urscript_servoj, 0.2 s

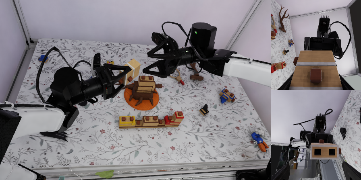R joints 42 116 94 4 -60 63, 316 57 294, -19 97 -13, 24 -9 -97, 94. L joints -27 83 28 62 39 -88, 286 129 264, 38 -92 12, -17 6 98, 63. Camera -122 206 699, 62 -18 -77, -10 -98 15
servoj([0.7375, 2.0224, 1.6487, 0.0763, -1.0538, 1.1013]) # right
rq_move(2) # right
servoj([-0.4787, 1.4465, 0.4959, 1.0906, 0.6827, -1.5372]) # left
rq_move(85) # left

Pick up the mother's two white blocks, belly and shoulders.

rq_move(0) # right
servoj([-0.4831, 1.4372, 0.5109, 1.1423, 0.6794, -1.5316]) # left
rq_move(121) # left
